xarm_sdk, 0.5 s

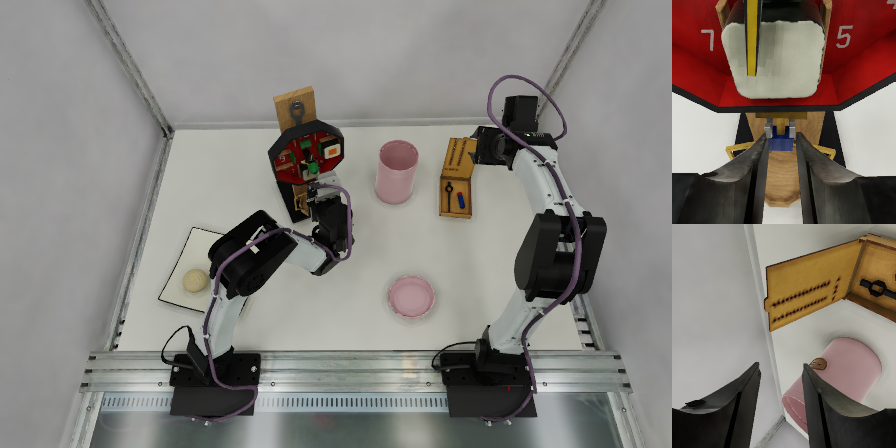R 491 -317 200, 65 -9 -75, -75 9 -66, 31. L 419 86 123, 93 38 -1, 38 -93 -2, 20. Camera -160 2 970, 49 3 -87, 0 -100 -3
right.set_servo_cartesian([491.3, -316.9, 200.0, -139.0, -0.3, -97.3])
right.set_gripper_position(300)
left.set_servo_cartesian([419.2, 86.0, 122.6, -118.6, -88.4, -39.3])
left.set_gripper_position(199)

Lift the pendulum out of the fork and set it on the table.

right.set_servo_cartesian([491.0, -316.8, 200.2, -139.0, -0.3, -97.3])
right.set_gripper_position(297)
left.set_servo_cartesian([414.9, 85.0, 127.1, -116.4, -88.3, -41.4])
left.set_gripper_position(86)
